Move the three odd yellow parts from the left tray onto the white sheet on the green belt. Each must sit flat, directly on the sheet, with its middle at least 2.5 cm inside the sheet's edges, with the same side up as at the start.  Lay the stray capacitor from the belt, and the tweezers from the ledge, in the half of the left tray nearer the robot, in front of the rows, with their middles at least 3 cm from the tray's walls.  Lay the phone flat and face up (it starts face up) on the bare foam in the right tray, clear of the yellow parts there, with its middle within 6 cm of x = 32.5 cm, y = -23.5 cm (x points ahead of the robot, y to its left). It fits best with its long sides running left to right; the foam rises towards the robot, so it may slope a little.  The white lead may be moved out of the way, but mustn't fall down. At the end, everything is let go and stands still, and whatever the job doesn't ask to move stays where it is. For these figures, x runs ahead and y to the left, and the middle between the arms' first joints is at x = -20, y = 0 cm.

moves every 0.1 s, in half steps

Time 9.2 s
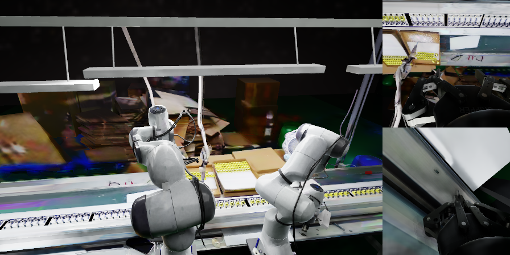C524 R669783483501600500438500421008e649616470 L459654503496588547401502488088e487608355

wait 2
R500486500
R500472500
R500438498
R498402498
R494350501
R483304503e308332439
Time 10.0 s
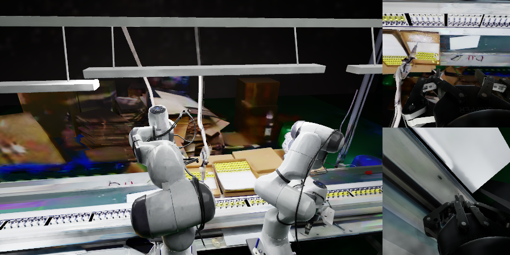C524 R675776482502600497438499421008e640609471 L459654503496588547401502488088e487608355

R466274506e292320383
R444264504507502505500
R402282512510506510500e353354234
R368302522514510515500e386392187
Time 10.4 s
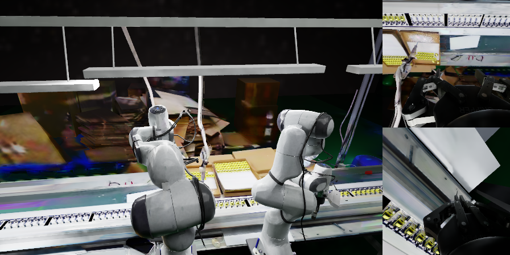C524 R676748483506600495439499421008e618590457 L459654503496588547401502488088e487608355

R325342542519516518500e410430200
R299370562523520519500e421460229
R280396577525520519500
R277420580525516519500
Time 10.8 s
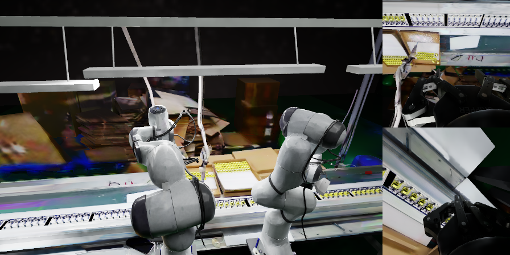C524 R655730493501600502430502428008e608582428 L459654503496588547401502488088e487608355

R287438574519516518500
R296448569517516517500
R300452566515518517500
R301452564515518519500
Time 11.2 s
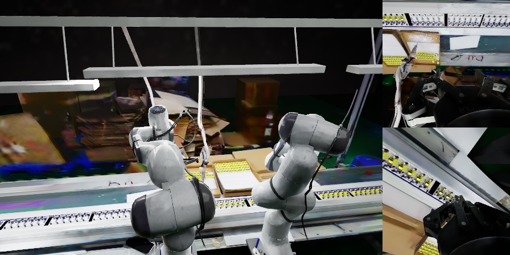C524 R628724505498600510424505435008e603582417 L459654503496588547401502488088e487608355

R299456560515518519500
R299460554517518519500
R300468548517520519500
R301476540517520517500
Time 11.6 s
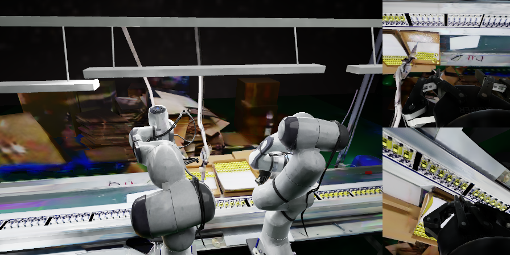C524 R601719516494598517418505443008e602583416 L459654503496588547401502488088e487608355

R303484532515520517500
R306492526513520517500
R308502523511520516500
R312510524509520516500
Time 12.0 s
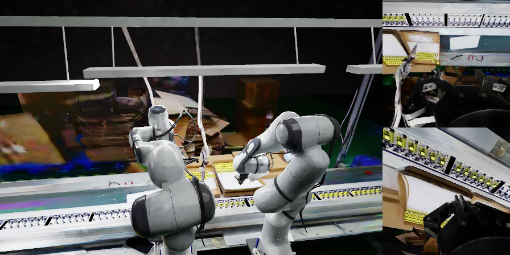C524 R576717521491596526413505451008e600582419 L459654503496588547401502488088e487608355

R315512530508520514500
R316514537508520514500
R330542547506518511500
R373544547500512510500
